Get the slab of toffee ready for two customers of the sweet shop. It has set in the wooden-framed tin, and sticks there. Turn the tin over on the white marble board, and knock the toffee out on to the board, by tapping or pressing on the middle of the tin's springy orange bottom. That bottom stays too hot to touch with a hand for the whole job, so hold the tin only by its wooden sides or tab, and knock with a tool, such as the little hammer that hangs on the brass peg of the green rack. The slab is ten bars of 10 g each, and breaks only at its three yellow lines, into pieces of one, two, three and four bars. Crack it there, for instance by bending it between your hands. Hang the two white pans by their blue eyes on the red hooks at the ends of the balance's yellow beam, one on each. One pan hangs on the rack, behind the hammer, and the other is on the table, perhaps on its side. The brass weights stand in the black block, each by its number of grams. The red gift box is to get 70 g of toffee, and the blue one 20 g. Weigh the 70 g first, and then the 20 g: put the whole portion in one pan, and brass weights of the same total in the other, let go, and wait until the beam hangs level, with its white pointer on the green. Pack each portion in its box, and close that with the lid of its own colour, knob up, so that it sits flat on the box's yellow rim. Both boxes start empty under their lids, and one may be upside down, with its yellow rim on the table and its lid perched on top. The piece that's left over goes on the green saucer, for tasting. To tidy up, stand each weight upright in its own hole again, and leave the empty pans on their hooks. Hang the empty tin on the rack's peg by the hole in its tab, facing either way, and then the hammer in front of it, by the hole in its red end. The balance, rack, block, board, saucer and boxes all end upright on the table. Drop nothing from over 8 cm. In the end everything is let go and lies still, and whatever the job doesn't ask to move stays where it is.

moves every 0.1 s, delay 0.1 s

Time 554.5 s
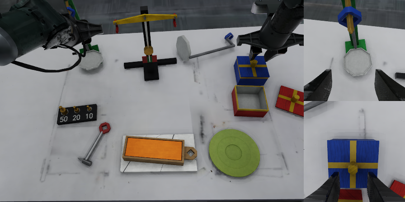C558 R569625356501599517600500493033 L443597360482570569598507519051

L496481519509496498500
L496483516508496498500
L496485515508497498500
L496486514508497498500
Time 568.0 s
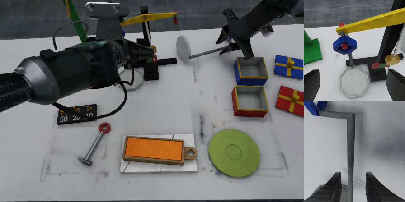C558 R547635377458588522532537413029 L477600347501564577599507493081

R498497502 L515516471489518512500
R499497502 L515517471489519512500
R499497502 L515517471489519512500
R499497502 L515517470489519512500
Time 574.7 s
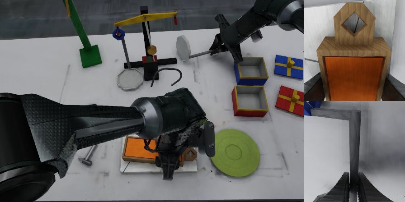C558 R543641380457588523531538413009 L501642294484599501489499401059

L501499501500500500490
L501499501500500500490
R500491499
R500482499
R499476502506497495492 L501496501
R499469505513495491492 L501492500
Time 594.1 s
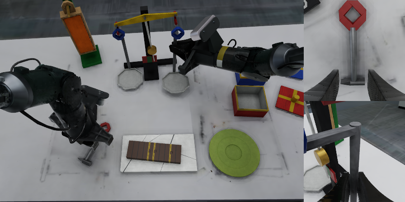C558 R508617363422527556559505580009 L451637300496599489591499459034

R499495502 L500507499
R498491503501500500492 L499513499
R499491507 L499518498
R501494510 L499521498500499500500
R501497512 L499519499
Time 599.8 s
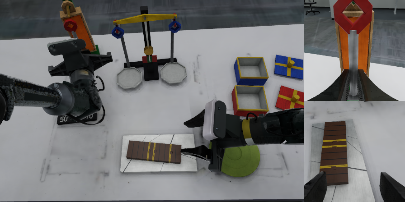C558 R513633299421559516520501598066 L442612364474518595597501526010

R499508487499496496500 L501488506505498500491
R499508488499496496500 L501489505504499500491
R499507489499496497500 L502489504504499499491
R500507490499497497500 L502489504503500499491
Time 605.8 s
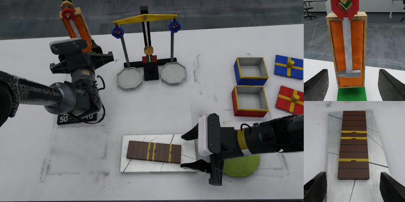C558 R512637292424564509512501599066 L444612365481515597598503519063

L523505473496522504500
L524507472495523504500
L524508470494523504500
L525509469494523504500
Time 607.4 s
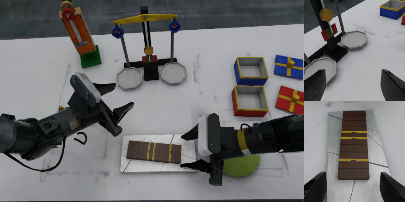C558 R512637292424564509512501599066 L476620325568539562563513423066

L520514464493522505500
L519514464493522505500
L518514467494522505500
L519513470495523505500
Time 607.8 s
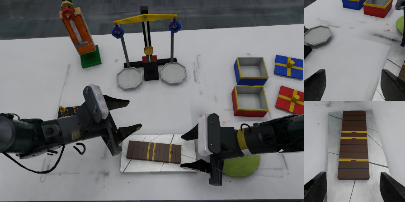C558 R512637292424564509512501599066 L482624313579547540540511409066

L518515471495523505500
L518518471494522505500
L512514480495515504500
L511513483495514503500
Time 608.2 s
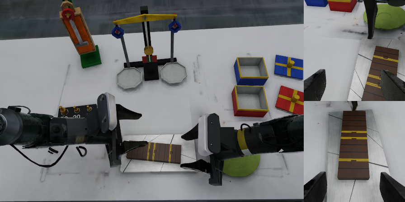C558 R512637292424564509512501599066 L488628304583552518517508402066

L511513485496513503500
L511514485496513503500
L508511488496510502500
L507510491497508502500
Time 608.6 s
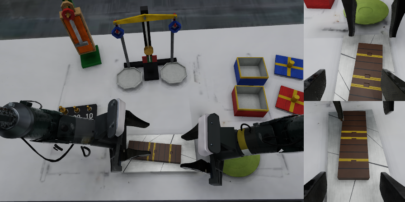C558 R512637292424564509512501599066 L491631299583556505502505400066

L506509493497507502500
L507509493497507501500
L506509493497506501500
L506509493497506501500
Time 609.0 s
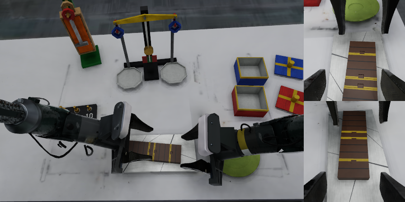C558 R512637292424564509512501599066 L492634298582557497494504400066

L506508493497507501500
L506506494498505501500
L504504496498503500500
L503503497
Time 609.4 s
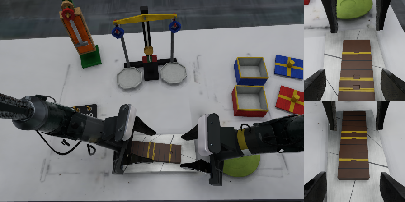C558 R512637292424564509512501599066 L493635296581559492488502401066

L503503498
L503502498
L503501498
L502501499
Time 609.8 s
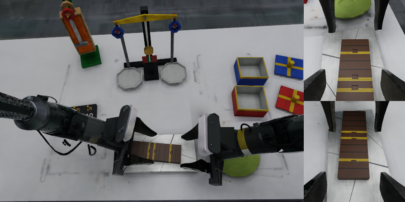C558 R512637292424564509512501599066 L493636296580559491487502401066

hold
hold
hold
hold
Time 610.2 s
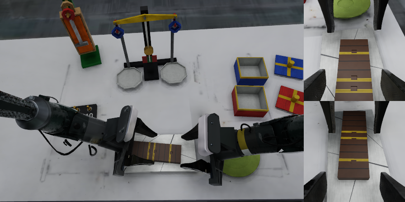C558 R512637292424564509512501599066 L494636295580559490487501401066

R491507501 L511506499
R482515502 L521513497
R482516503 L521514498
R486512506 L516512501
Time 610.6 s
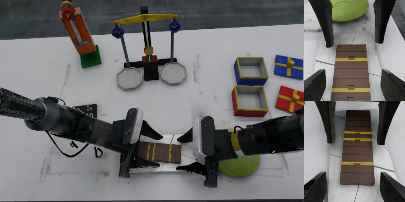C558 R509640291424565507510501599066 L498638294581557488486499401066

R492506505 L507508504
R496502504 L502505504
R499500503500501501487 L499504503501499501487
R500499502500501501487 L498503503501499501487
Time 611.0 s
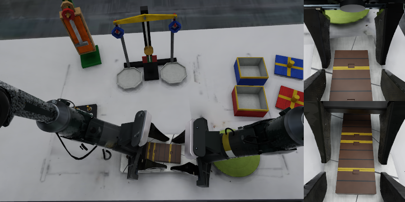C558 R506642292424565507511501599063 L501640294581557489487499401064

R500498502500501501493 L498503503501499501492
R499498501 L498502503
R499498501 L498502503
R499498501 L498502502
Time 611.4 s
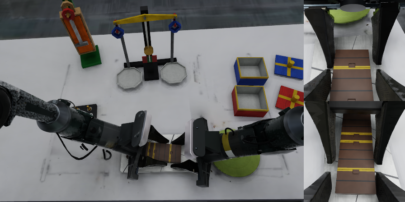C558 R506643292424565507511501599054 L501640294581557489487500401054

L499501501
hold
R500499500500500500482 L499501500500500500482
R500500500500500500481 L500500500500500500482
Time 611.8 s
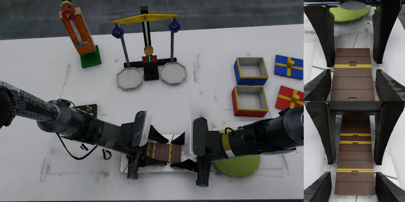C558 R506642292424565508511501599050 L501641294581558490487500401050

R500500500500500500490 L500500500500500500490
R500500500500500500490 L500500500499500500490
R500500500500500500490 L500500500499500500490
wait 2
R500499500500500494490
R500498500499500488490
R501498501498501483490
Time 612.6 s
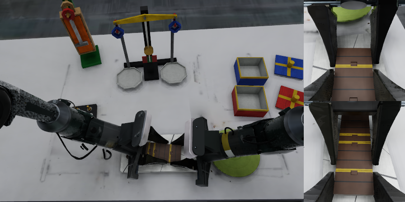C558 R506642293426567508512501599046 L501641294581558490487500401046

R501498501498501481490
R505497500499501487490
R510496500500501493490
R513496500
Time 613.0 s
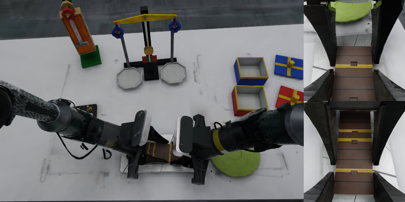C558 R507641292438578506512502599046 L501640294581557489487500401046

R515496500 L499502500
R516500500501500504490 L498502499
R515503499501500511490 L498501499
R512505498503499516490
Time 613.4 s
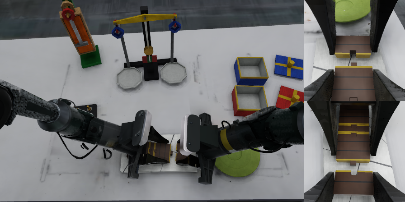C558 R511640292436577507512501599046 L501641294581557489487500401046

R510506499503500518490
R506504500503500512490
R503501500502500506490
R501500499500500502522 L499500499501500500522
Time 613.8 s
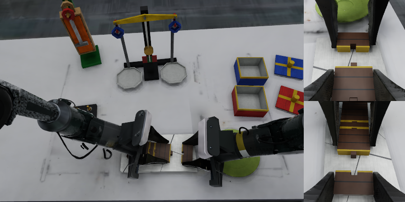C558 R513642292425565508511500599046 L501641294581557489487500401046

R502502498499501500522 L499500499501500500522
R502502498498501500515 L500500499500500500514
R502503498 L501498500
R502502498 L502498500
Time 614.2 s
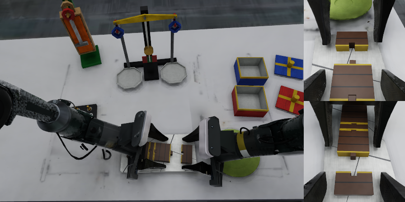C558 R513641292424564509512500599066 L501641294581558489487500401066

R501502498 L502498500
R501501498 L501498500
L501498500
L501498500
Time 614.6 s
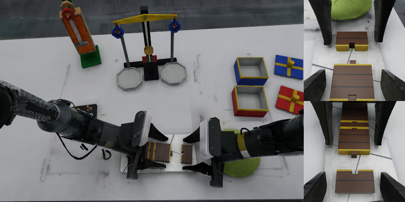C558 R514642292424564508512501599066 L501641294581558489487500401066

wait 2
R500491500 L492498501
R500483500 L483497502
R492484501 L478497502
R486491503 L479498501
R483496505 L483498499
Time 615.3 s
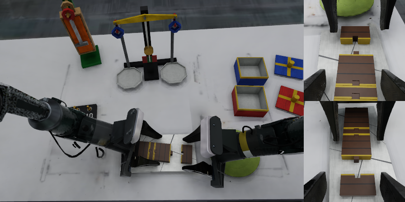C558 R513638291423564507512503599066 L496640296581558491488500401066

R488496506 L489499499
R489497507 L495499497
R490498507 L498499497
R489498507 L499500497
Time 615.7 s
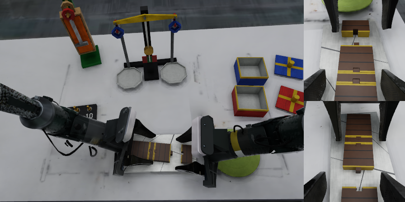C558 R509638291424564507511502599066 L493640296581558490488500401066

R490498506 L499500497
R490499505 L499500497
R490499505 L499500498
R492500505
